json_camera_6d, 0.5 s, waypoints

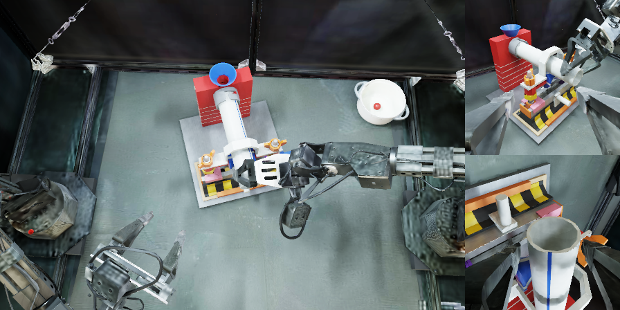R 33 45 833, -64 20 74, -76 0 -66, 58. L -121 128 698, 50 -78 38, 87 45 -22, 59. Camera 943, 0 -36 -93
{"right": {"position": [0.033, 0.045, 0.833], "rotation": [0.129, 0.980, -0.150, -0.755, -0.001, -0.655], "gripper": 0.058}, "left": {"position": [-0.121, 0.128, 0.698], "rotation": [0.000, -0.433, -0.902, 0.867, 0.449, -0.215], "gripper": 0.059}}

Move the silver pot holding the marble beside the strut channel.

{"right": {"position": [0.075, 0.036, 0.799], "rotation": [0.141, 0.978, -0.154, -0.774, 0.012, -0.633], "gripper": 0.059}, "left": {"position": [-0.121, 0.128, 0.698], "rotation": [0.000, -0.433, -0.902, 0.867, 0.448, -0.216], "gripper": 0.060}}
